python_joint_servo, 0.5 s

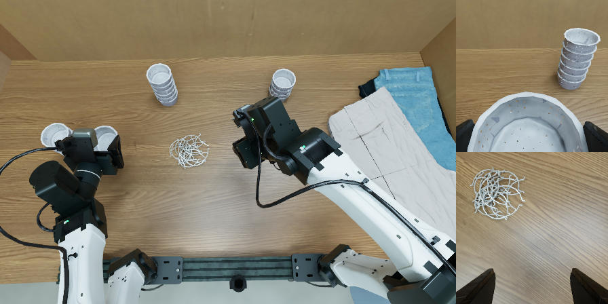R joints 35 86 71 -43 -6 4, 304 -20 204, 37 37 -85, 56 -82 -11, 53. L joints 30 60 26 11 28 12, 325 345 203, 94 -1 -33, -1 -100 -1, 77. Camera 75 32 801, 33 -2 -94, -2 -100 1
right.servo_j([0.619, 1.495, 1.237, -0.754, -0.098, 0.064])
right.gripper.move(0.053)
left.servo_j([0.520, 1.043, 0.452, 0.195, 0.488, 0.206])
left.gripper.move(0.077)

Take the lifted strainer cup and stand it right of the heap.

right.servo_j([0.697, 1.810, 1.535, -0.850, -0.227, 0.082])
right.gripper.move(0.039)
left.servo_j([0.353, 1.095, 0.406, 0.057, 0.890, 0.511])
left.gripper.move(0.060)
